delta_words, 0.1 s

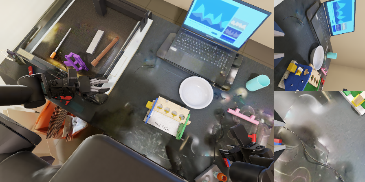R 410 820 -49, -11 99 11, 92 6 40, 37. L -143 745 243, 93 32 18, 21 -7 -98, 32. Camera 899, 0 96 28, 100 0 0

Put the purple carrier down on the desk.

R right 7 down 8 near 7 tipnear 2 cw 2 tipright 2 open 1 L left 16 down 1 away 2 ccw 5 tipright 2 close 1
